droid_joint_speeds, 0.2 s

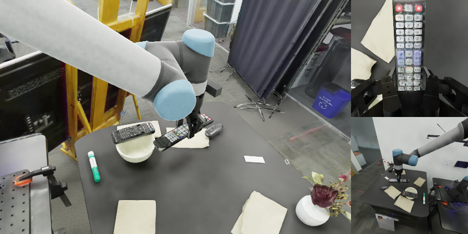R joints -191 -64 99 -125 -90 -25, 621 12 134, 0 0 -100, 23 -97 0, 44. Camera 336 -394 613, 39 65 -66, 89 -45 8

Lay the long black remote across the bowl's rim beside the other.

[0.02, -0.51, 0.76, -0.25, 0.00, 0.66, 0.96]
